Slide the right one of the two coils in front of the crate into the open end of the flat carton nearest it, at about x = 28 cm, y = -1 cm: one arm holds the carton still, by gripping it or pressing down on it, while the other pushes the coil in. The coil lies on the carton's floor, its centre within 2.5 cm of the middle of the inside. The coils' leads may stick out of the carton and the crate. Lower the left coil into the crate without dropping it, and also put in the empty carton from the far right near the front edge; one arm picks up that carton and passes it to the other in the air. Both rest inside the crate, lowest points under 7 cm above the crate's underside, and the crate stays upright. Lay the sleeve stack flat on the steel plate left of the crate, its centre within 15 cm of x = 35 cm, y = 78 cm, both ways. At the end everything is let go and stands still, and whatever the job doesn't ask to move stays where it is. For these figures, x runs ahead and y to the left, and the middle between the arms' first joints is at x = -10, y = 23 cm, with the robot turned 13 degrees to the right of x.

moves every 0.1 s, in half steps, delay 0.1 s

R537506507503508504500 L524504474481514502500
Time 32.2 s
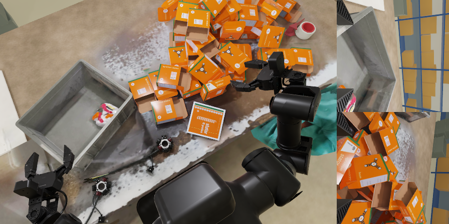C572 R569697361437560549563502578108e614707267 L385699284476529592597500525108e448721176

R572512513505518504500 L549506448460530505500
R611522518505532504500 L565502421453540510500
R632526522505540504500 L578506407451548510500
R641528522505544503500 L580514399453548506500
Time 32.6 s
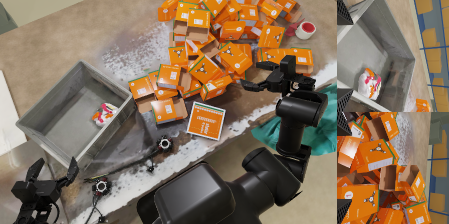C572 R588701365446556563576501565108e611710262 L400701270501557582600507495108e433710163

R639526521504546500500 L578514400455546505500
R639526521504548497500 L573526409462546504500
R636524522504548497500 L566536419467546504500
R634524521504550497500 L551554431468548502500e491432449
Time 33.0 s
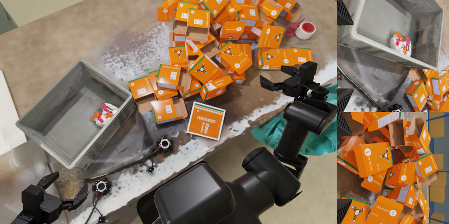C572 R617706370472555579594498535108e606714258 L416705251524577559591503459108e424692148

R634524521504552497500 L539566443470552501500
R634524521502554501500 L530584457478552500500
R633526520500554504500 L523596467482552500500
R632524522497556505500 L521600470486550502500e472458502
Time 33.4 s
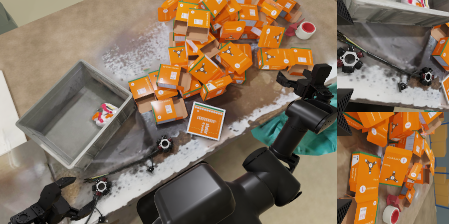C572 R646712374505554584600496497108e601715265 L422720242540585534569497427108e421682143

R632522522495558506500 L518602471489550504500e467458508
R602516523494548508500 L515586474498538504500
R575512519493538510500 L510568478507526503500
R539504512495520506500 L506536487506512501500
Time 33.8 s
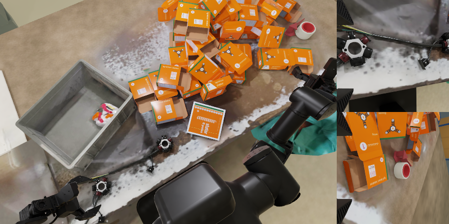C572 R669716376532559574592499461108e599712278 L425737238544587522545500411108e418678144

R507498508498506504500 L503514493
Re494500508
hold
R496500503
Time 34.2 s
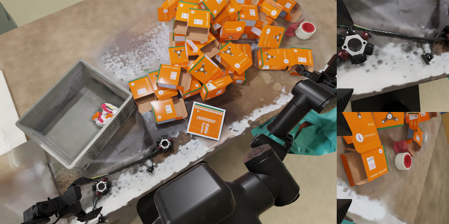C572 R670716377533560572591500458108e599710283 L425738237544587522544500410108e419678143

hold
hold
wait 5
R511508505497496501460 L500510509
R522516510495494502460 L503522517
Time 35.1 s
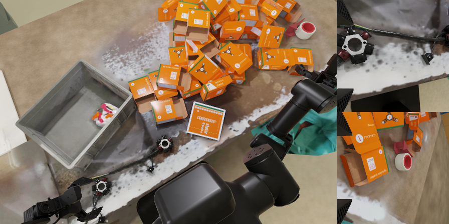C572 R670716378532561573592500460105e600709283 L426739238544587522545500410108e418678144

R536522513493492501460 L504532524
R540526515492490503460 L505536527
R544530515489490504460 L506530521
R544530515489492504464 L504520515
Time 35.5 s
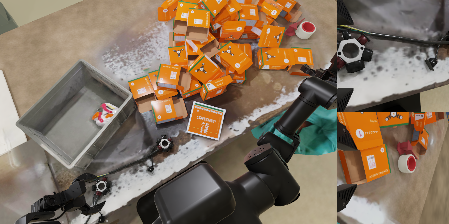C572 R677722382525566571594500467052e606705285 L426746242544587522545500410108e414676147

R544530515490492502476e532466518 L502510510501502498460
R543530516490490502489e531464519 L499504506501502498460
R540530517489490504500 L498500504500500500465
R541528516489490504500 L499498502500500500480
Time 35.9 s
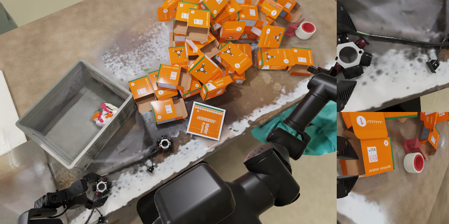C572 R685728386519571568597500474029e613698288 L426748244545586522544500410081e412676149

R534522512492492503500 L502472501500502500488
R527518509494494504500 L502444501500502500488
R515510505 L501430507502500501488
R506502501 L501434507
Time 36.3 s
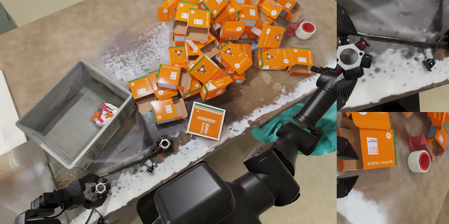C572 R690732388514574566598500478029e618691290 L426742243545587521544499410081e413676148

L502460505
L501482503
L502492501
L501494503
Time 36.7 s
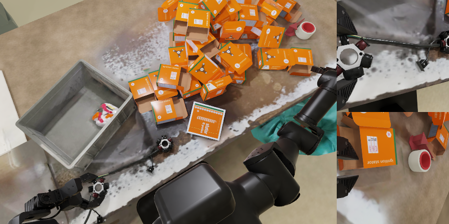C572 R690732388514574565598501478029e619690290 L426736244545587522545499410081e413676148

L501494503
L501494503
L501494503
L501494503
L501494503
L501494503
L501496503
hold
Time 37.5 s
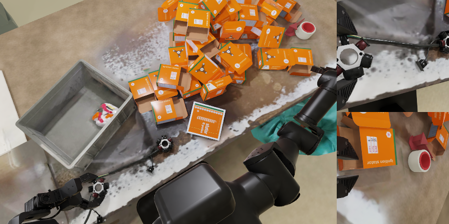C572 R690732388514574566598501478029e619690290 L426736244545587522544499410081e413676148

hold
hold
R502516505 L498462508505488494490
R504534511501500498500 L495428515510476489490
R502548519 L490392526516464485490
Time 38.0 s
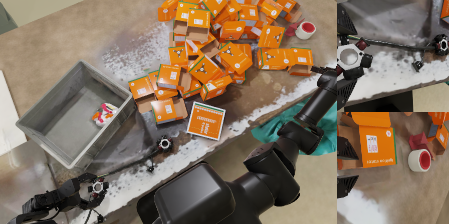C572 R691734389515574566598499478029e619690291 L426729245547584528552499414081e416678146

R501554525502500501500 L488372530519458483490
R500538522 L481374540522456482490
R501522516 L477386547522458482490
R503510512502500501471 L467418568516462490490
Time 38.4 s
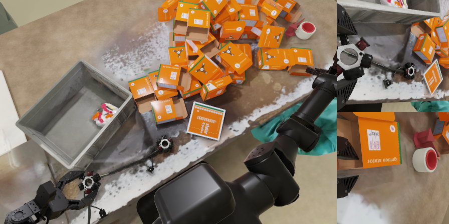C572 R691742392515573566598500478029e618689293 L424707251547573549573500431081e419684146

R501508507502500501471 L458444586511466496490
R499504502500500500480 L451472605505470498490
L445490618505472498490
R513494495 L442498623504474500490
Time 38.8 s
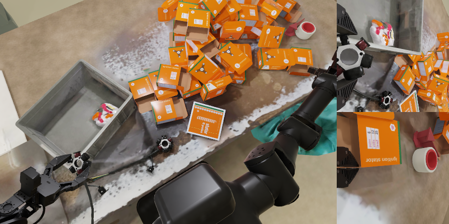C572 R692743394515573567598500478002e619687294 L414697274534567566589502453081e410682158

R526488488 L444500624504474497490
R534464485 L442498625504474497490
R532446484 L443498626504474497490
R514408489 L447494628504474497490
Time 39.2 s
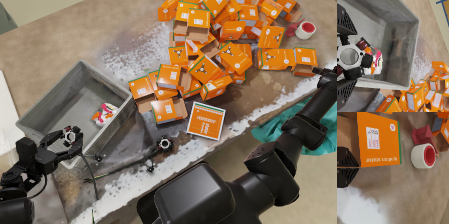C572 R697737391514573566598500479002e621685293 L402698299521565573596501472081e402680178

R495382493501498498499 L448494630503474499490
R460376492507486495499 L446490629504474500490
R433390483508476493499 L448492630504476497490
R417410473507472495499 L454510613501476498490
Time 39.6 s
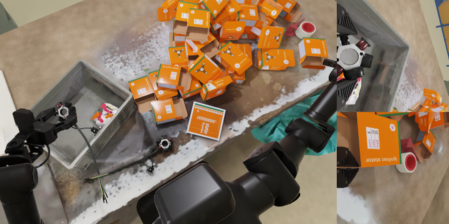C572 R688714389508571570599500488002e623685289 L391698325507564577600500490081e403684202

R415408474508472493499 L459526598498476499490
R402420477511472492499 L474568563486482497490
R387434481512470490499 L485598535474488499490
R372456485513466491499 L494624513471488499490e517496542
